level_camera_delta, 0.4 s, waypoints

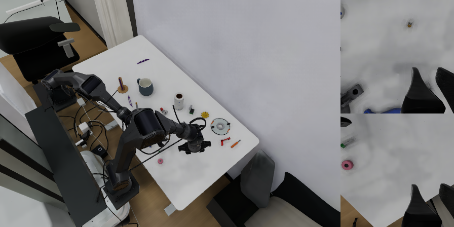R 118 948 411, 11 99 13, 99 -12 12, 35. L -25 1011 514, 54 83 16, 34 -4 -94, 29. Camera 1095, 0 84 55, 100 0 0

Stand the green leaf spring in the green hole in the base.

R500500500500500500501 L487533458498488499501
